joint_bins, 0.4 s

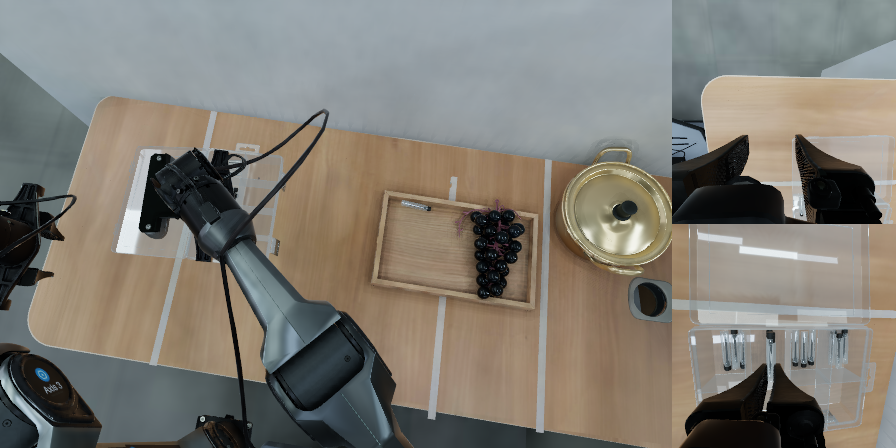R joints 48 137 -118 -1 68 -44, 342 233 51, 11 13 -99, 99 5 12, 8. L joints 50 105 -81 1 68 -42, 224 446 107, 3 3 -100, 100 6 3, 49. Camera 165 8 750, 27 5 -96, 18 -98 0

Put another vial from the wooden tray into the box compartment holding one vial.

128 131 127 128 128 127 60 128 128 128 128 128 128 129
